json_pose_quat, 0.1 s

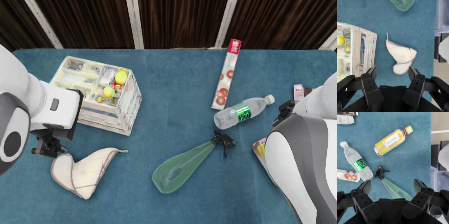R 331 -251 298, 0 2 -100, -100 7 0, 85. L 334 247 302, 0 -1 -100, -100 7 0, 63. Camera 176 -3 860, 37 2 -93, 4 -100 0
{"right": {"position": [0.331, -0.251, 0.298], "rotation": [0.008, -0.683, 0.730, 0.009], "gripper": 0.085}, "left": {"position": [0.334, 0.247, 0.302], "rotation": [0.003, 0.681, -0.732, 0.003], "gripper": 0.063}}

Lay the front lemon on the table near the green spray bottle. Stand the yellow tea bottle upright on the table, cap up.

{"right": {"position": [0.325, -0.279, 0.254], "rotation": [0.008, -0.591, 0.807, 0.008]}, "left": {"position": [0.360, 0.237, 0.298], "rotation": [0.003, 0.574, -0.819, 0.001], "gripper": 0.041}}
